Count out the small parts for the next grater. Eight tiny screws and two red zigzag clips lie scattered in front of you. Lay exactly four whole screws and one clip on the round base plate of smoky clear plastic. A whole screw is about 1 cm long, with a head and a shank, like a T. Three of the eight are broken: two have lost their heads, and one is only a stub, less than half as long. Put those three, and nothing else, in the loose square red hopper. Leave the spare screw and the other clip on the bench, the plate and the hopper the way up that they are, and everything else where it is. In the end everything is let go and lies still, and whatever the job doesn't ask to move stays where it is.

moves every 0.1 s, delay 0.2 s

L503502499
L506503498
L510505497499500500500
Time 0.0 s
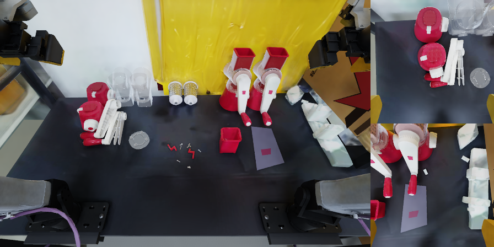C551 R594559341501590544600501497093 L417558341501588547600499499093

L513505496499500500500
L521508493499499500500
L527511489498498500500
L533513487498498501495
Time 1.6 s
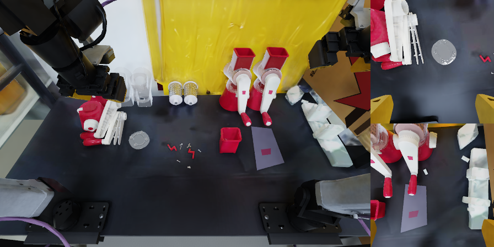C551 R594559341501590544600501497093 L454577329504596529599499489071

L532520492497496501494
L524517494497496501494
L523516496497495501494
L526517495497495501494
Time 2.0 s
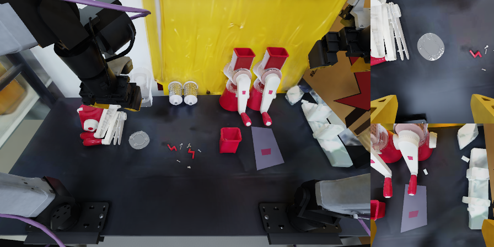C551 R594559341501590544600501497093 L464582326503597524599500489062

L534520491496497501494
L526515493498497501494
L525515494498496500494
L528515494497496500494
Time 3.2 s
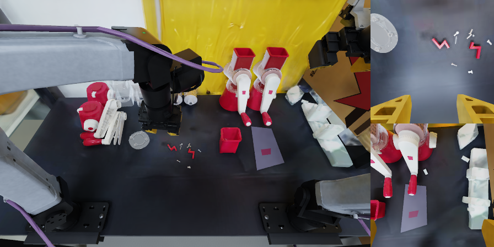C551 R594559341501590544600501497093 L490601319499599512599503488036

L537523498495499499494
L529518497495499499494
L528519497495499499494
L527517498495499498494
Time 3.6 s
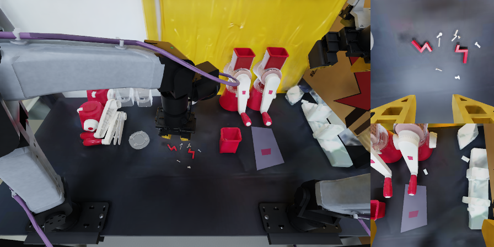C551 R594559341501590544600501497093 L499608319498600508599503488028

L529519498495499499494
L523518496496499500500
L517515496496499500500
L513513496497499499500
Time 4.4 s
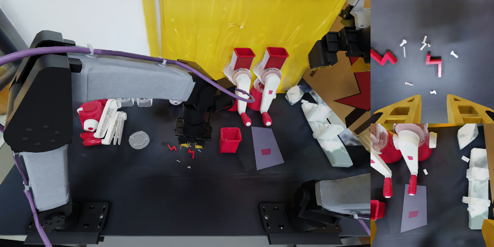C551 R594559341501590544600501497093 L509618320499600503599501487019

L506507497
L505509496
L504511497497499501500
L502511496497499502500
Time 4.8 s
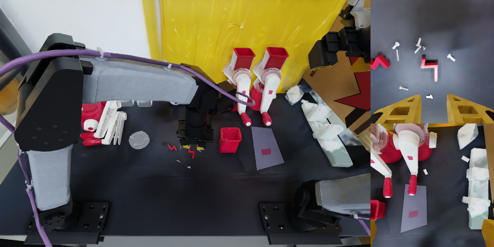C551 R594559341501590544600501497093 L511621320500600502599500487019

L501509495497499502500
L500506495497499502500
L500505496497499501500
L500505495497499502500
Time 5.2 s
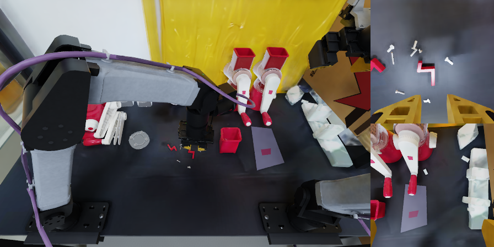C551 R594559341501590544600501497093 L512622320500600501599500487019

L500505496498499502500
L499504496
L500501497
L500499498
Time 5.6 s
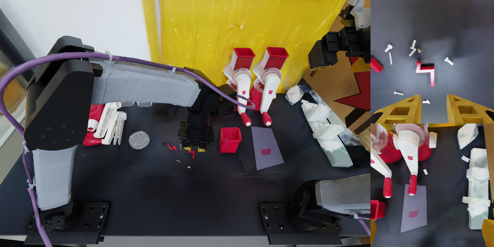C551 R594559341501590544600501497093 L512623320499600500599501487019

L499498498
L499499499
L498499499
L498499499
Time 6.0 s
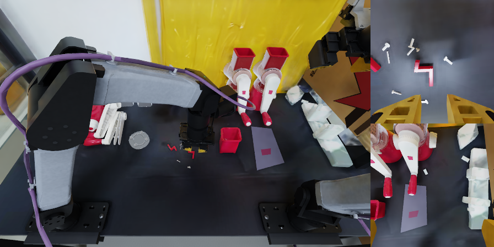C551 R594559341501590544600501497093 L512624319500600500599500488019

L498499499
L498499499
L498500499
L498501499
hold
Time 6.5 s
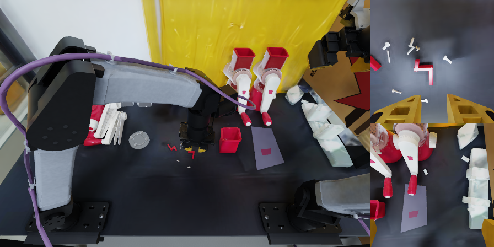C551 R594559341501590544600501497093 L512623319499600499599501488019

hold
L499503499
L498506499
L498510498
L498513498
L498515498500501500500
L499516499
L501516500
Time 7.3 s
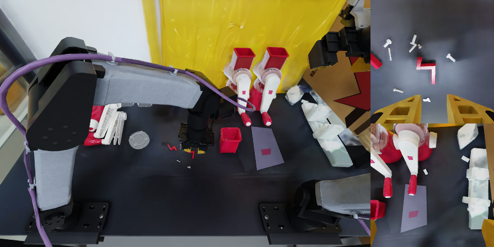C551 R594559341501590544600501497093 L511624318498600499599502488019

L502515500
L504514501
L504511501
L504509502
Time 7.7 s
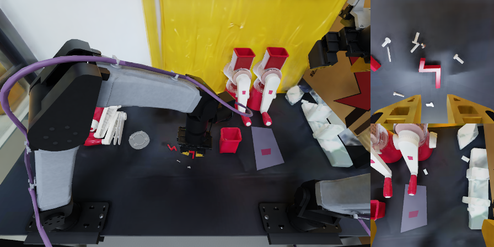C551 R594559341501590544600501497093 L510627317497600498599503488019

L503507502
L503507502
L502507502
L502507501
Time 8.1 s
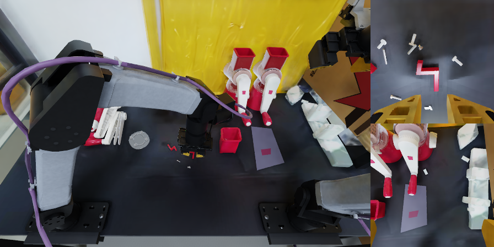C551 R594559341501590544600501497093 L510628317497600498599502487019

L502505501
L502503501
L502501501
hold
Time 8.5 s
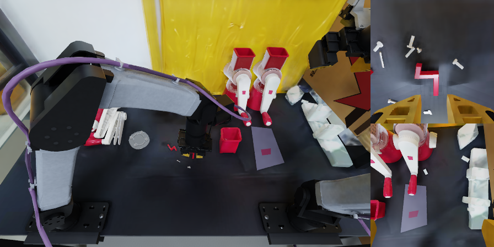C551 R594559341501590544600501497093 L511630317498600499599502487019

hold
hold
hold
L499502500
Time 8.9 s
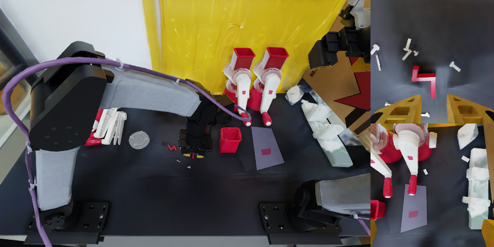C551 R594559341501590544600501497093 L511630318499600499599501487019

L499504500
L499507500
L500509500
L501509500
L501508501
L501508501500499499500
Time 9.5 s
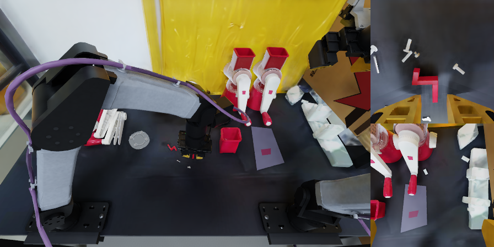C551 R594559341501590544600501497093 L511632317499600499599501487019

L501506501
L501505500
L500505500
L500505500
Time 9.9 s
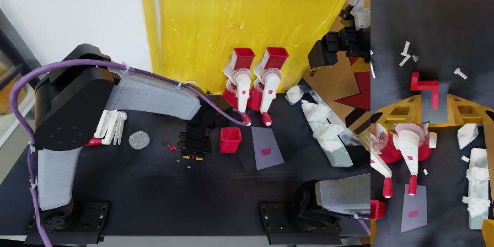C551 R594559341501590544600501497093 L511633317499600499599501487019

L499505500
L500505500
L500504500
L500504500
L499504500
L500505500
L500504500
L500504500
L500504500
L500505500499499500495
L500504500499499500495
L499504500500499501494
L498504500500499501495
L498504500500499501495
L498504500500499501495
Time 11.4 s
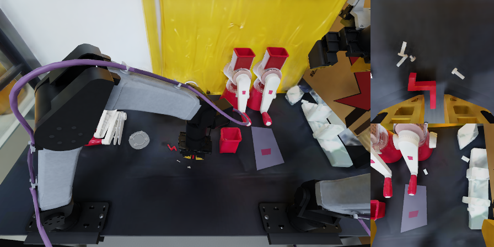C551 R594559341501590544600501497093 L511633317499600499599500487012

L498504500500500501495
L498504500499500501495
L498504500
L498504500
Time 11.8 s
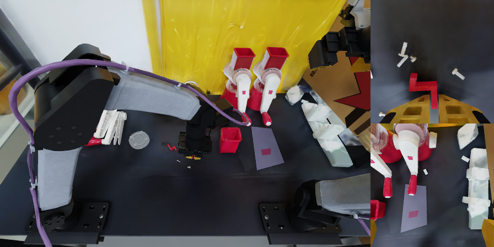C551 R594559341501590544600501497093 L511633317499600499599500488003

L498504500
L498504500499500501507
L498504499
L498504499
L498504500
L498504500
L498504500
L498504500
L498504500
L498504500
L498504499
L498504499
L498504500
L498504500
L498501500
L499498500
L500493500
L501488501
L500476503
L499465505
L484463509
L470466510500502500500
L459468511
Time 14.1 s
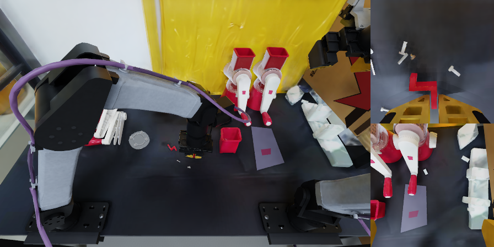C551 R594559341501590544600501497093 L512631318499600499599501488003

L454467513501503499500
L456469513501504498500
L455474512501505498500
L469477509502505498500
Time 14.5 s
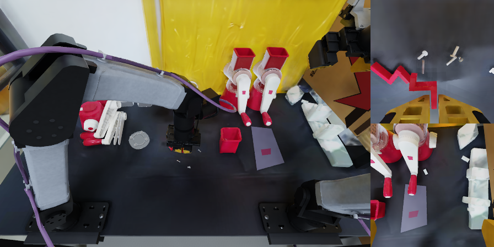C551 R594559341501590544600501497093 L500628321497600497599502490003

L471478510502506497500
L469478512503506496500
L461478513503506496500
L472477514504505496500
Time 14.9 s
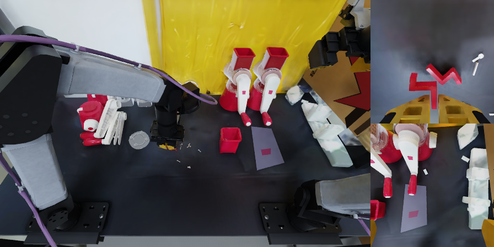C551 R594559341501590544600501497093 L490627323496600496599504489003

L474478515505506495500
L474481514505507495500
L470482512504506496500
L477481513505505496500
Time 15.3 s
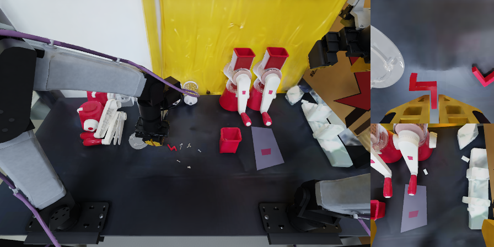C551 R594559341501590544600501497093 L477626326496600495599504488003

L484483512505505496500
L487486510505506496500
L487488510505505496500
L487487511505504496500
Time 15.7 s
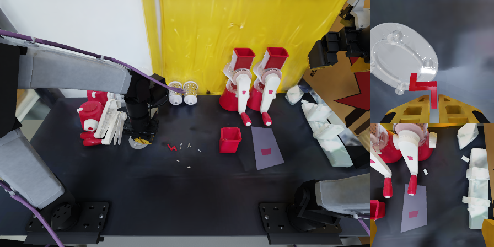C551 R594559341501590544600501497093 L469627328496600494599503486003

L491486510506504496500
L496484510506504496500
L497486509506504496500
L497488509506503496500
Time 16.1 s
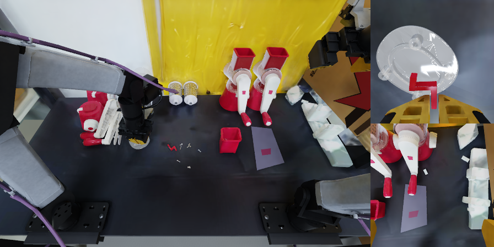C551 R594559341501590544600501497093 L465628329496600493599503485003

L496490508506503497500
L497489508506503497500
L499487509506503497500
L500485509506502496500
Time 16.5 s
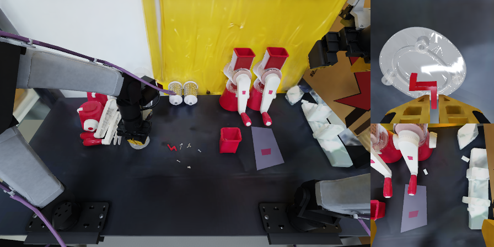C551 R594559341501590544600501497093 L463630329496600493599503484003

L500485509506502497500
L500485509506502497500
L500485509506502497500
L500485509505502497500
L500486507505501497500
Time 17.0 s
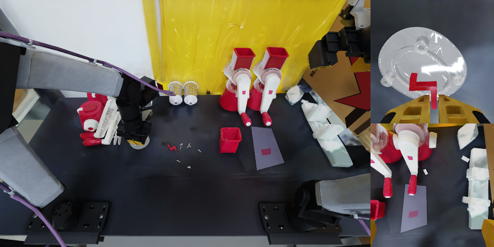C551 R594559341501590544600501497093 L463630329497600494599502483003

L501490505503501498500
L501494502
L501498501
L500498501
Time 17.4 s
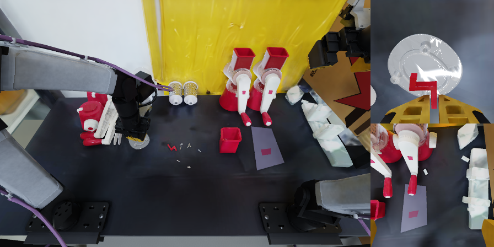C551 R594559341501590544600501497093 L463627331500600498598500482003

hold
hold
hold
hold
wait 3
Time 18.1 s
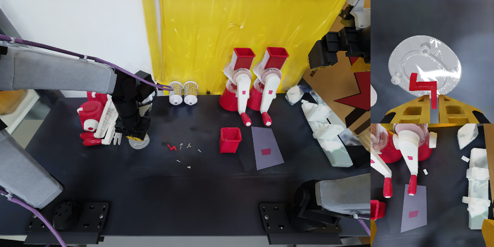C551 R594559341501590544600501497093 L463627331500600499598500482003

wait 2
L498502499
L498504500
L497507500
L498510500
L498511500
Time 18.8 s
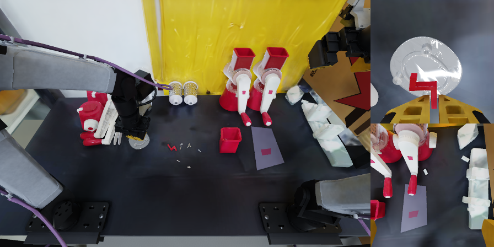C551 R594559341501590544600501497093 L463626331500600499598500482003

L499513499
L499516499
L499516499
L499516498
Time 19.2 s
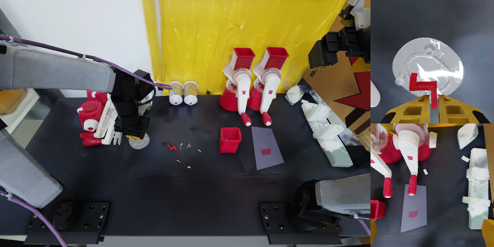C551 R594559341501590544600501497093 L463626332500600499598500483003

L499514498
L499514498
L499514498
L499514498
L499513498
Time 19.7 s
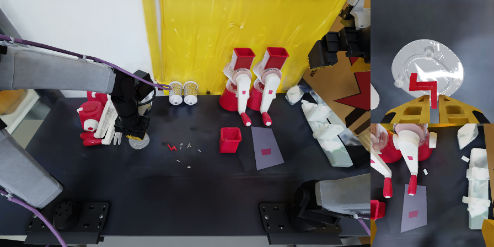C551 R594559341501590544600501497093 L463627332501600500598499483003

L499509498
L500504500
hold
hold
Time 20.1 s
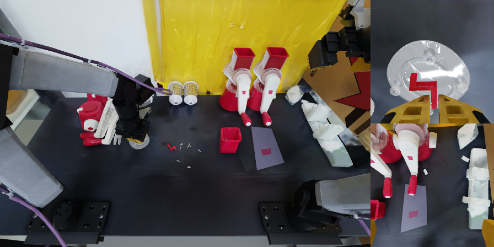C551 R594559341501590544600501497093 L462630331500600498598500482003

hold
hold
L500500499500500500514
L500500499500500500506
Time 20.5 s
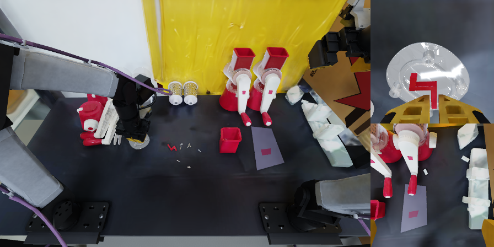C551 R594559341501590544600501497093 L462630332500600499598500482003

hold
hold
hold
hold
